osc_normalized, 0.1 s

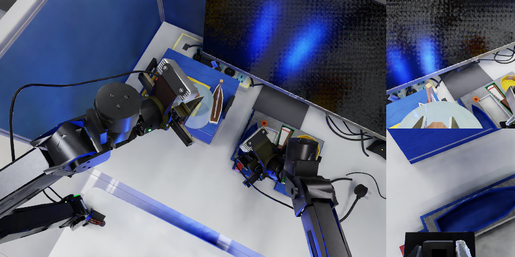R 360 -87 114, 24 54 -81, 90 -43 -2, 22. L 364 95 354, 80 -47 -38, -51 -86 0, 15. Camera 176 10 828, 25 12 -96, 42 -91 0

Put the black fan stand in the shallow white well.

[0.030, -0.024, -0.008, -0.002, 0.000, 0.068, 0.77, -0.029, -0.054, -0.060, 0.002, 0.000, -0.040, 1.00]
